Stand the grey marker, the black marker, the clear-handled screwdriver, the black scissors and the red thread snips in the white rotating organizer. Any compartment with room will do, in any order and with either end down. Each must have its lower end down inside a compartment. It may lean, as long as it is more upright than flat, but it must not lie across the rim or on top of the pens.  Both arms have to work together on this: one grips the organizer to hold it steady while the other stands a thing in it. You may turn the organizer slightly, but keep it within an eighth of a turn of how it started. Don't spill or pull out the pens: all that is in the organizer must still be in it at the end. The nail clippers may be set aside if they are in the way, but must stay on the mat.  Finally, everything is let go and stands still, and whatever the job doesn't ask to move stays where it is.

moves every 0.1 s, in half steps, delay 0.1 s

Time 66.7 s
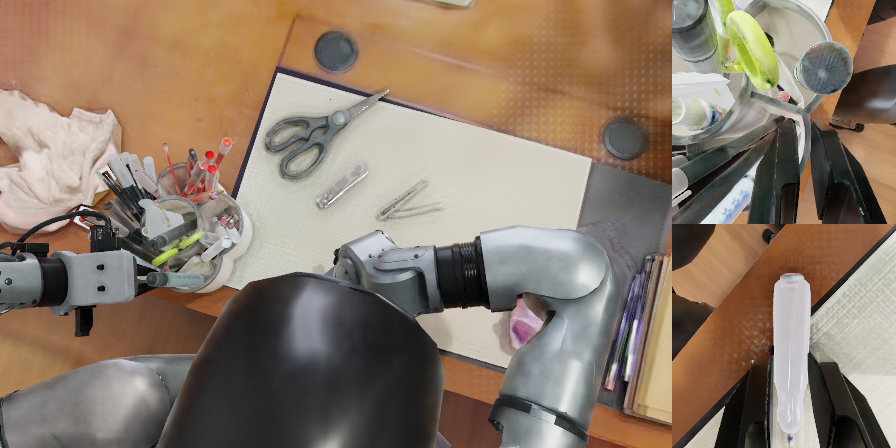C580 R502673250482595473456517588016e547608258 L449656260560580505506502400007e418590221

R501500502500500500504
hold
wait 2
R492494501501502504500e502498499
R474476503499504515500e506496498
R447448506498506530500e513492495
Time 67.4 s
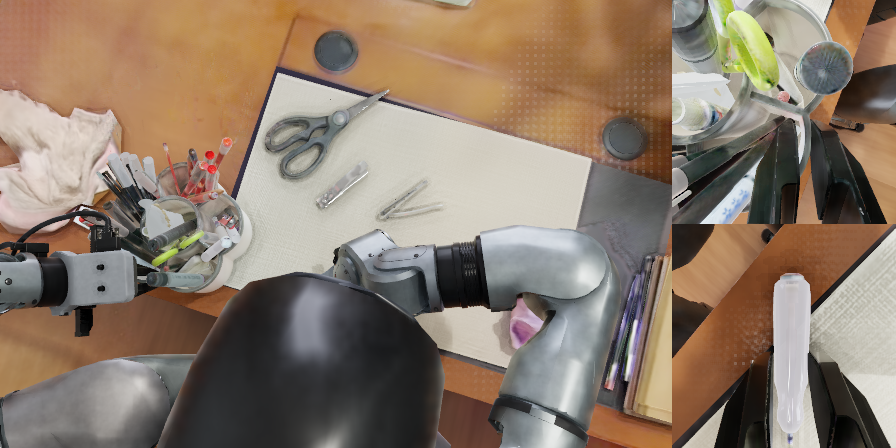C580 R501673250481595474456516589016e547608258 L449656260560580505506502400007e418590221

R422418509498506547500e519488493
R407388512500506559500e523486492
R405364513504504569500e526484489
R411344513507502572500e528484488
R424336508511500571500e527484486
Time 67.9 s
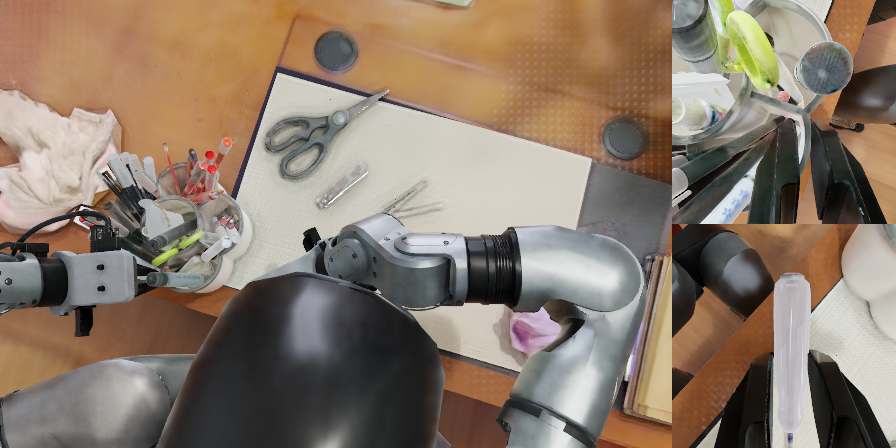C580 R485654254447582477458498591016e552605256 L449656260560580505506502400007e418590221

R439338503511498566500e523486487
R458352496512498557500e521488488
R472380493511498547500e517492489
R485418493507498531500e512496491
R492456496502498516500e505498496
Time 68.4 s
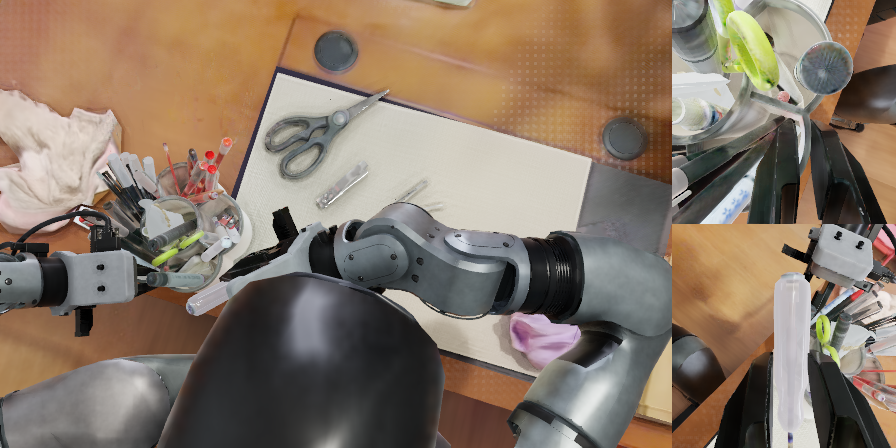C580 R475625255418555483463473589016e556602254 L449656260560580505506502400007e418590221

R495480498499500509500
R497492499
R498494501
R498494501
R498494501
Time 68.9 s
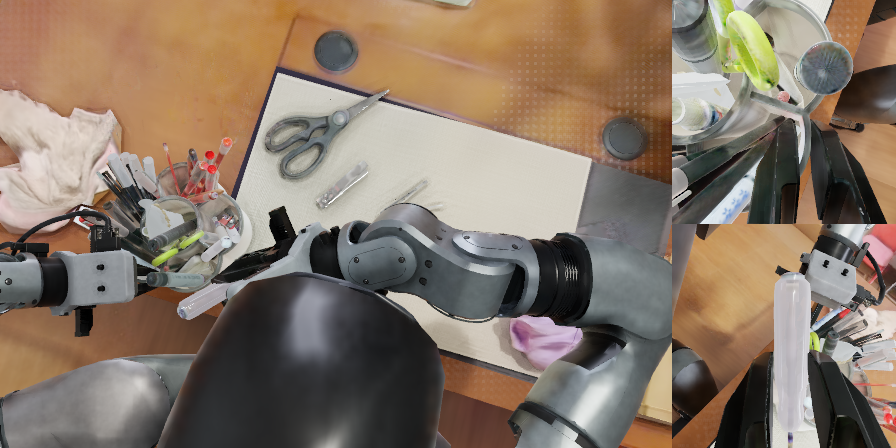C580 R474621255416552483464470588016e557602253 L449656260560580505506502400007e418590221

R500494500
hold
hold
hold
hold
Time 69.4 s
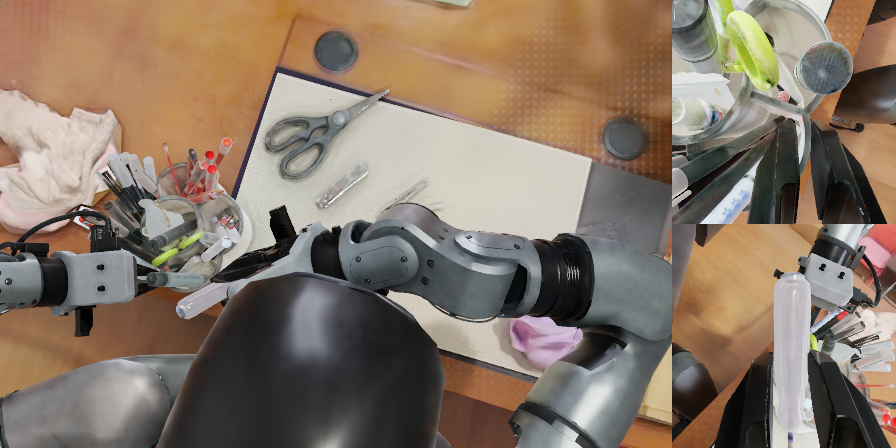C580 R474621255415551483465470589016e557603253 L449656260560580505506502400007e418590221

R494500502497500503500e498506501
R482500504493504515500e496522499
R467500510487508530500e493546498
R456502514483512542500e488568491
R449498516480518552500e482584485
R449494516477524559500e476592475
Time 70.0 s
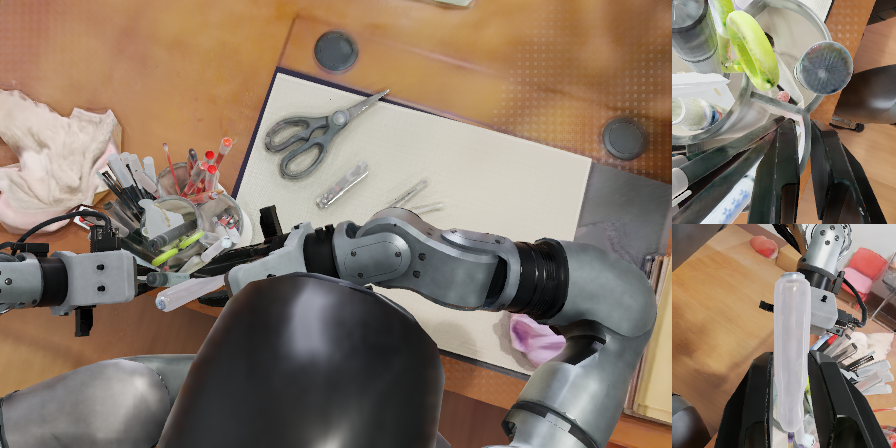C580 R468620256406530484476475594016e555612252 L449656260560580505506502400007e418590221

R454490514474528563500e473594465
R464486513473530561500e467588457
R474484510474528556500e466576453
R484482504478526551500e467562455
R490484497483520540500e473546461
